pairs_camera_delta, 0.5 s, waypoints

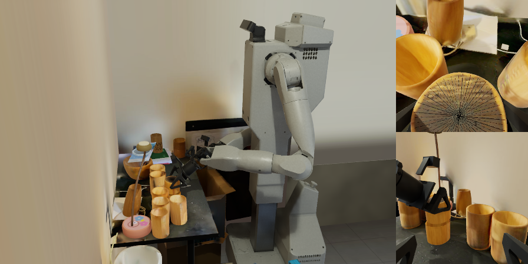R -27 131 1912, -66 13 -74, -74 -23 63, 89. L -129 245 1725, -78 63 6, -20 -34 92, 74. Camera 935, 0 -94 -34

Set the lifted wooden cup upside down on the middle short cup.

R: position x=+0 y=+0 z=+0 rotation rx=+0.0 ry=+0.0 rz=-0.1 grip=+1 | L: position x=+2 y=+9 z=+4 rotation rx=+0.3 ry=+0.4 rz=-0.5 grip=-12
